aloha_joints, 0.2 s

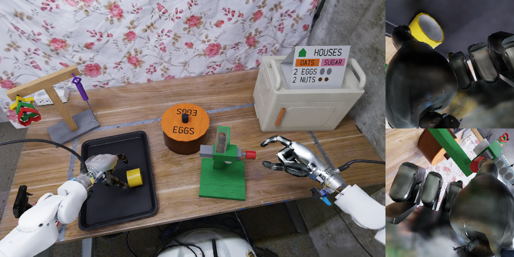R joints -117 -61 22 -127 19 19 -13, 391 -179 246, 25 95 -18, -97 25 0, 48, tips -2 -143 241, -2 -205 242, 9 -149 145, 31 -153 139, 49 -153 126. L joints 63 87 25 -116 6 7 1, 487 282 73, 3 -33 -94, 100 9 0, 85, tips -43 125 229, -45 225 226, -17 158 128, 3 162 122, 21 171 111. Camera 48 100 885, 60 -10 -80, -16 -99 0
[1.092, 1.514, 0.441, -2.022, 0.110, 0.128, 0.020, 0.90, -0.043, 0.125, 0.229, -0.045, 0.225, 0.226, -0.017, 0.158, 0.128, 0.003, 0.162, 0.122, 0.021, 0.171, 0.111, -2.040, -1.060, 0.384, -2.214, 0.337, 0.332, -0.224, 0.50, -0.002, -0.143, 0.241, -0.002, -0.205, 0.242, 0.009, -0.149, 0.145, 0.031, -0.153, 0.139, 0.049, -0.153, 0.126]

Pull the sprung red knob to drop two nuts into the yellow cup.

[1.053, 1.387, 0.499, -1.979, 0.204, 0.140, -0.011, 0.92, -0.043, 0.126, 0.229, -0.045, 0.225, 0.226, -0.017, 0.158, 0.128, 0.003, 0.162, 0.122, 0.021, 0.171, 0.111, -2.040, -1.060, 0.384, -2.214, 0.337, 0.332, -0.224, 0.50, -0.002, -0.143, 0.241, -0.002, -0.205, 0.242, 0.009, -0.149, 0.145, 0.031, -0.153, 0.139, 0.049, -0.153, 0.126]
